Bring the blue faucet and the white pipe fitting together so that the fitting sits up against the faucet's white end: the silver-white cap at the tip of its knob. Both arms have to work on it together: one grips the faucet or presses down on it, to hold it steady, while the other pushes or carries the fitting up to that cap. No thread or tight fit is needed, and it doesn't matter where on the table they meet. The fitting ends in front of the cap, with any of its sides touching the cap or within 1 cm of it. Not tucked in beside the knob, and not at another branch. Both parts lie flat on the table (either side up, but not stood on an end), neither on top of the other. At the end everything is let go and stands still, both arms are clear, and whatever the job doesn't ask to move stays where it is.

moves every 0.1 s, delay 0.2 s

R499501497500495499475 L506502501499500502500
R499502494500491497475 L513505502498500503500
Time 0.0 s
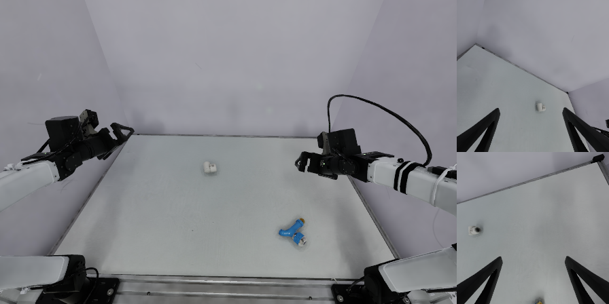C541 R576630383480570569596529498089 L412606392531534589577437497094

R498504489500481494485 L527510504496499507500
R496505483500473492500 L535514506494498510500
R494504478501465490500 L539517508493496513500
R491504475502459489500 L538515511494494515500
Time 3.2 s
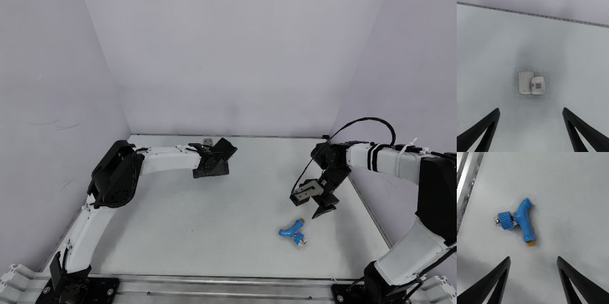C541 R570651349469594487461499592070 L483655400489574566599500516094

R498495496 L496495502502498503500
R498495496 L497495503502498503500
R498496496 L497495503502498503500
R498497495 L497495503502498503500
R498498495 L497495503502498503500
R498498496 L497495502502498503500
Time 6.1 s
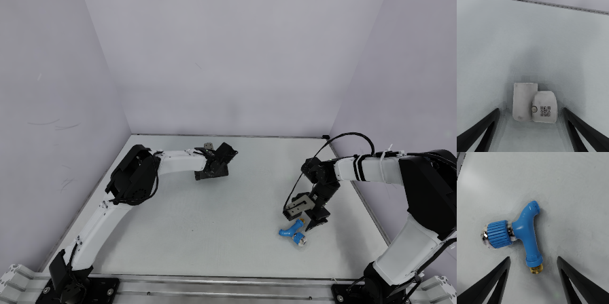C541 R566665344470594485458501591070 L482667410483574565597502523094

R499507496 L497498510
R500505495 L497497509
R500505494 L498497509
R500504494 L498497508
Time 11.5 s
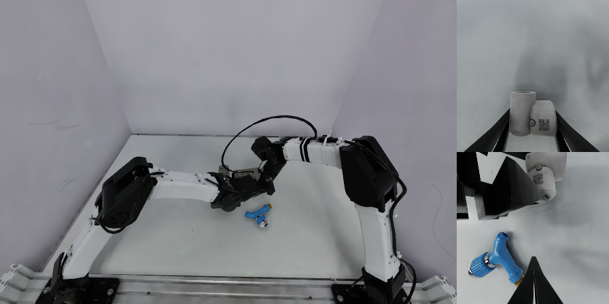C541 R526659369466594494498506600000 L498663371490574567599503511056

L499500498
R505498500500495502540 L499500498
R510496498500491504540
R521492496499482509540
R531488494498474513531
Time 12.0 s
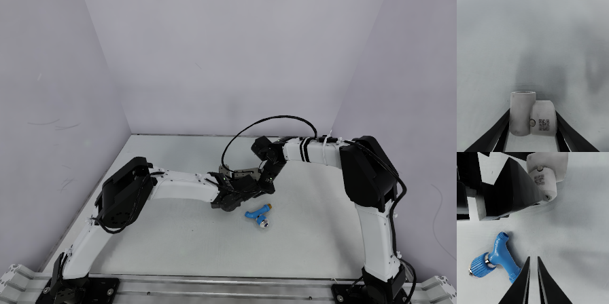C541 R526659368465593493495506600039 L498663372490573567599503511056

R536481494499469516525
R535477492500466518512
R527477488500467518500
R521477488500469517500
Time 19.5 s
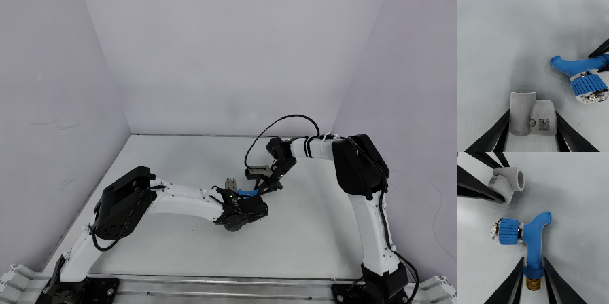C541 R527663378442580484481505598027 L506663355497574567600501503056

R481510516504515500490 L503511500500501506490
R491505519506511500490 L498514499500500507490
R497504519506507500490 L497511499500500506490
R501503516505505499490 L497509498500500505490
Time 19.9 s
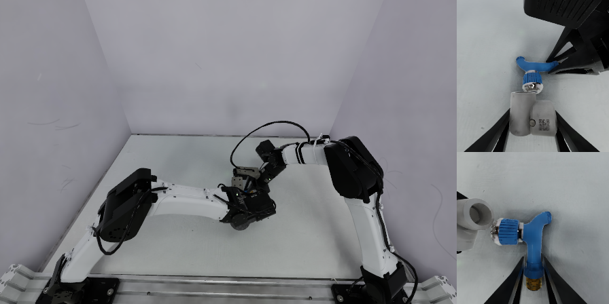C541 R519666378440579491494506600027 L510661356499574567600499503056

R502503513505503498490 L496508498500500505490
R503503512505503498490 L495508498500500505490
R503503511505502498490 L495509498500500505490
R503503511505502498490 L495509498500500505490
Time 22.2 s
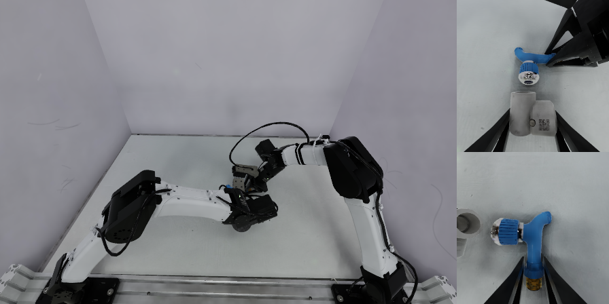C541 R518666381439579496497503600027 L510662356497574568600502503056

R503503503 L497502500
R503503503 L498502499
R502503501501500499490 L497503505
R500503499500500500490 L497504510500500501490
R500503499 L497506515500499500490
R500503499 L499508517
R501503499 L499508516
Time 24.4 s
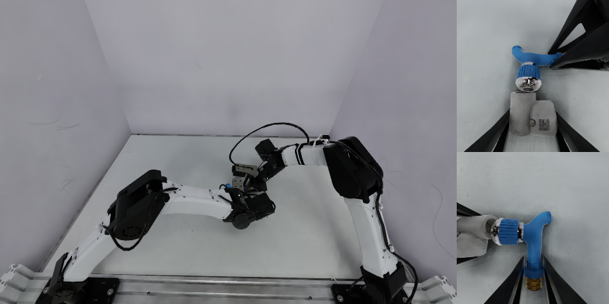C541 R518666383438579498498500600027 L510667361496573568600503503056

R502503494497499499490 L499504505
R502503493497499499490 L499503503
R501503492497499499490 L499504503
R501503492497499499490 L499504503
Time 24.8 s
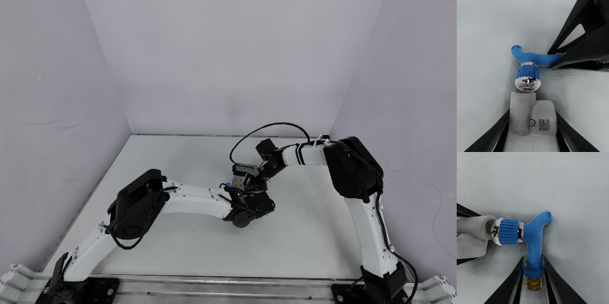C541 R518666384438578499498500600027 L510667362497573568600502503056

R501503492497499499490 L499504503
R501503492497499499490 L498504503
R501503492497499499490 L499504503
R501503492497499499490 L499504503
R501503492496499499490 L499504502
R501503493497499499490 L499503502
R501503493497499499490 L499503502
R501503493497499499490 L498503502
R501502493497499499490 L499503502
R501502493497499499490 L498504502
R501502493497499499490 L498503502
R501502493497499499490 L499503502
R500500496498499500540 L499500501500500500538
R500497499500500500540 L500497501500500500538
R499497500500500500540 L500497500500500500535
R496492507504500502515 L500497497
R497493508504501501511 L502498494
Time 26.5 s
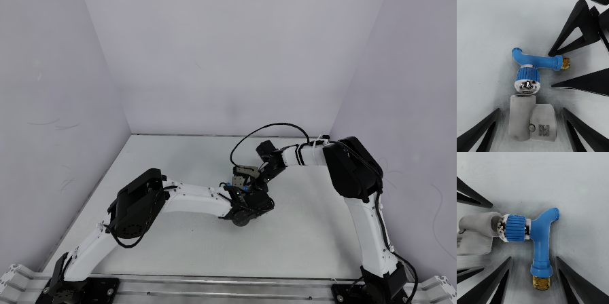C541 R519667381439579495498504600068 L510667364496573568600501504093

R497493508504501501506 L502498493
R498486509505501501500 L502489493
R498478509505501501500 L501481493
R499462509505501501500 L498462490
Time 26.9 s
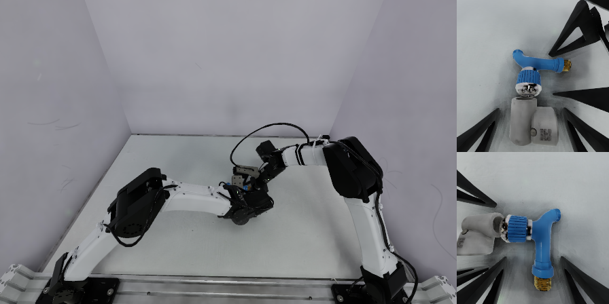C541 R519667381438579495497505600079 L510666364497573569600501504093

R500445509505501501500 L494447487
R504428509506501501500 L486432479
R505413513509501503500 L480419473
R510409515511501505500 L473421465
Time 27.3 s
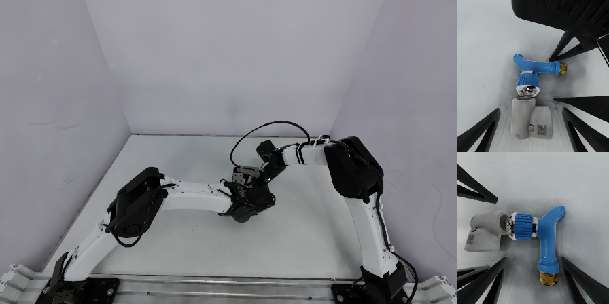C541 R521663378442581490498511599079 L509658364495573568600503504093

R515412513512500506500 L468432459
R521430512511501505500 L466456458
R521444510510500505500 L465476461499500504500
R513455510510499505500 L472488471499499504500
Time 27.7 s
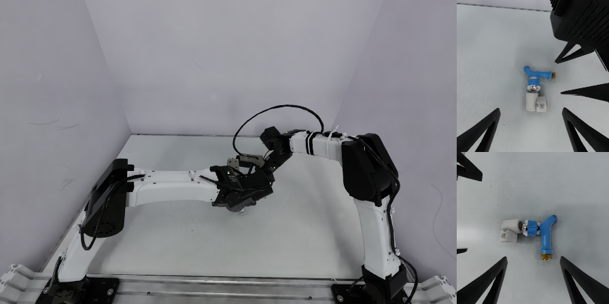C541 R525648378442581491499510600079 L504640357500573569600498502093

R506460510511499506500 L478491479500498503500
R500463511511499506500 L484489484
R498463513512499507500 L487487487
R497465514512499507500 L488486488
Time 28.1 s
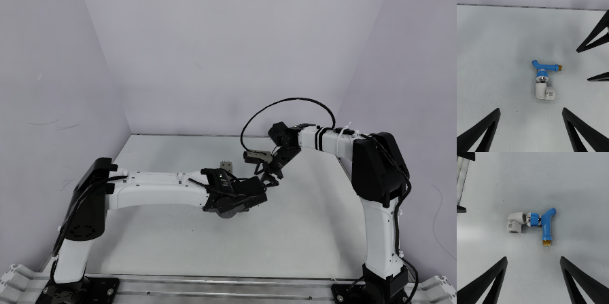C541 R529645377443582490499511599079 L500640352497574568600502503093

R497465515512499507500 L489485488
R497465515512500507500 L489486488
R496465515512500507500 L489486488
R496465515512500507500 L489486488
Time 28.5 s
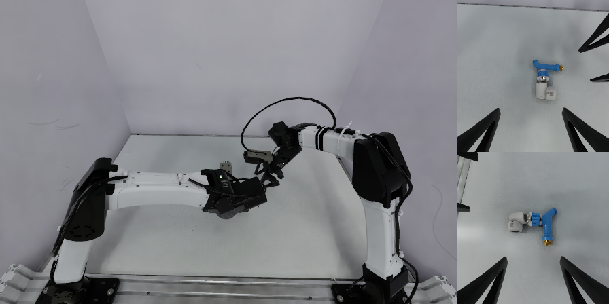C541 R529645376443582490498511599079 L500640352497573568600501503093

R496465515512500507500 L489486488
R496465515512500507500 L489486488
R496465515512500507500 L491487490
R496465515512500507500 L494491494
R496467515511500507500 L496498498
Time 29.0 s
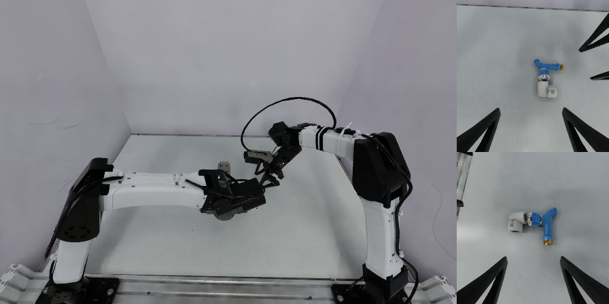C541 R529645376443582490498511599079 L498637350497573568600501503093

R496475513509500506500 L497504500
R495486510506499504500 L498505500
R496495506503499503500 L499504500
R496497505502499502500 L499504500
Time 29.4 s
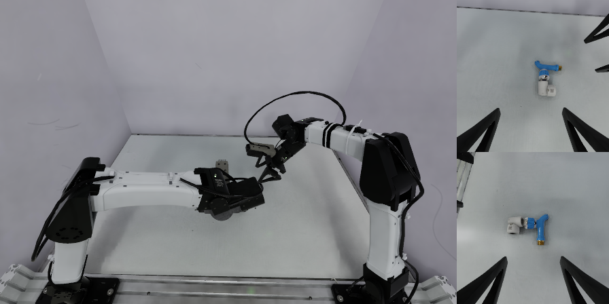C541 R530637379440580497499503600079 L497636349497573569600500503093

R496498505 L499504500
R496498505 L499504500
R496498505 L499504500
R496497505 L499504500
R496497505 L499504500
R496498505 L500504500
R496499505 L500504500
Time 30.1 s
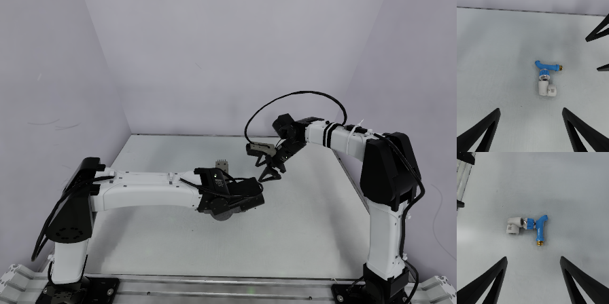C541 R529637379439580497498502600079 L497636349497573569600501504093

R497499504 L500504500
R497499504 L500504500
R497499504 L500504500
R497499504 L500504500
R497499504 L500504500
R497499504 L500504500
R497500504 L500503500
R497500504 L500503500
R498502502 L500503500
R498503502 L500503500
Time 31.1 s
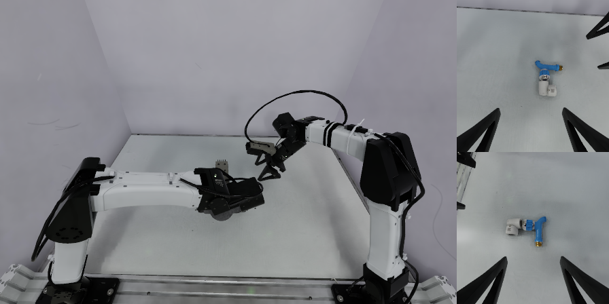C541 R529636380438579498498501600079 L497636349497573569600501504093

R499503501 L500503500
R499503501 L500503500
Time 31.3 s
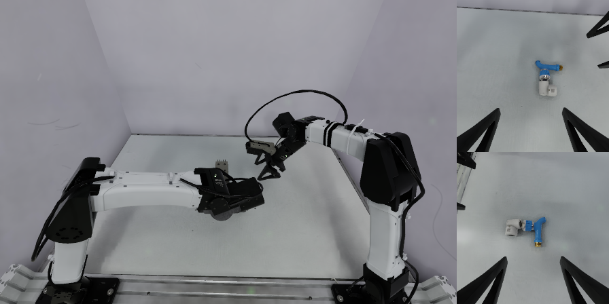C541 R529636380438579498498500600079 L497636349497573569600501504093

done
